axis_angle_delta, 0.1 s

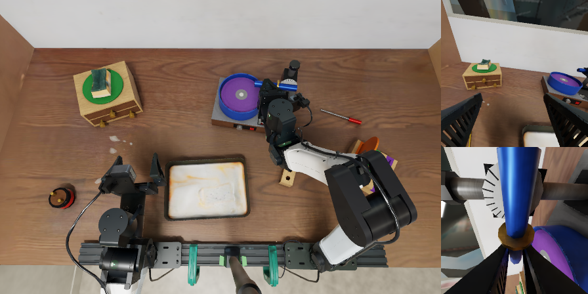R 485 -101 168, 98 5 -18, -18 -3 -98, 20. L 242 254 191, 100 5 -7, 6 -99 11, 94. Camera 64 35 786, 34 0 -94, 0 -100 0

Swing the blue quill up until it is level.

right position: -0.2 0.3 0.8; rotation: 0.97 -0.11 0.22 6.7; gripper: 1.0
left position: 0.0 0.0 0.0
